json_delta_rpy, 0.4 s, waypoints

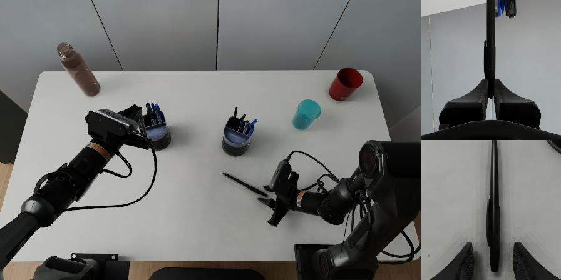R 196 -179 14, 32 56 -77, 86 -51 -1, 34. L 356 159 255, 85 -44 -28, 45 89 -1, 7. Camera 11 -8 863, 40 -1 -92, -3 -100 0

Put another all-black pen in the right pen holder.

{"right": {"position": {"x": -1.8, "y": 0.5, "z": -3.0}, "rotation": {"roll": -0.3, "pitch": -0.1, "yaw": 0.4}, "grip": 0.35}, "left": {"position": {"x": 7.7, "y": -3.4, "z": 11.3}, "rotation": {"roll": -0.9, "pitch": -3.2, "yaw": -1.1}, "grip": 0.00}}
